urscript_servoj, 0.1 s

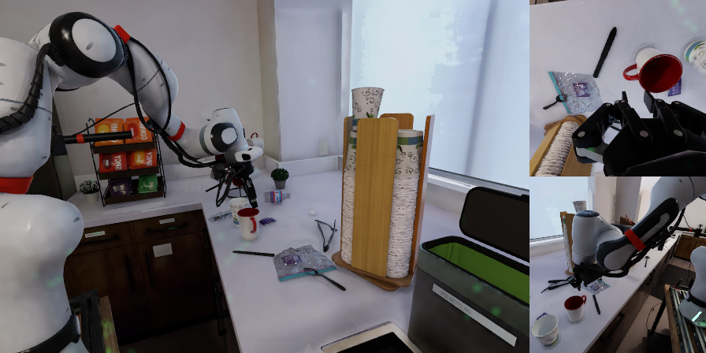R joints 44 17 -23 -117 -6 143 48, 600 204 164, 19 -10 -98, 38 92 -2, 35. Camera 130 -562 511, 55 79 -27, 81 -58 -5
servoj([0.7644, 0.3044, -0.4097, -2.0362, -0.1006, 2.4930, 0.8352])
rq_move(154)

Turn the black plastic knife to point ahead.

servoj([0.6588, 0.3048, -0.4320, -2.0348, 0.1058, 2.3757, 0.8947])
rq_move(135)
